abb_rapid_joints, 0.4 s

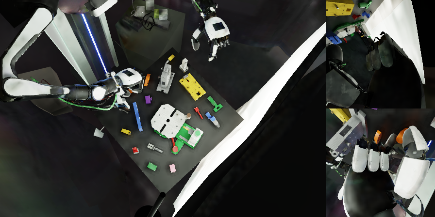R joints -40 -58 44 -74 25 -39, 287 -72 27, -26 2 -97, -6 -100 -1, 18, tips 38 95 67, 39 52 73, 22 74 5, 36 74 -9, 47 74 -25. L joints 72 -33 52 -17 -64 31, 416 241 146, 9 -88 -46, 98 -1 22, 62, tips 43 -116 77, 41 -27 81, 28 -73 16, 41 -70 3, 56 -67 -11. Camera 691 -271 1244, -19 19 -96, 70 71 0
T_ROB_R: MoveAbsJ [-39.7,-57.7,44.3,-73.5,24.6,-39.2], vmax, fine, tool0;
T_ROB_R: g_MoveTo 17.6;
T_ROB_R: Set_thumb [37.9,95.0,67.4];
T_ROB_R: Set_index [39.2,51.6,72.9];
T_ROB_R: Set_middle [21.7,74.2,4.8];
T_ROB_R: Set_ring [36.2,73.7,-9.3];
T_ROB_R: Set_little [47.1,74.0,-25.0];
T_ROB_L: MoveAbsJ [72.4,-33.2,52.2,-16.6,-64.0,31.1], vmax, fine, tool0;
T_ROB_L: g_MoveTo 62.3;
T_ROB_L: Set_thumb [42.8,-115.6,77.0];
T_ROB_L: Set_index [41.0,-27.0,81.1];
T_ROB_L: Set_middle [27.9,-72.7,16.4];
T_ROB_L: Set_ring [41.3,-70.2,2.7];
T_ROB_L: Set_little [55.8,-67.4,-11.4];

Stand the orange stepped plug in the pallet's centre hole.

T_ROB_R: MoveAbsJ [-36.6,-55.3,42.7,-79.9,24.6,-31.3], vmax, fine, tool0;
T_ROB_R: g_MoveTo 0.0;
T_ROB_R: Set_thumb [37.9,95.2,67.5];
T_ROB_L: g_MoveTo 59.1;
T_ROB_L: Set_index [40.9,-26.3,81.2];
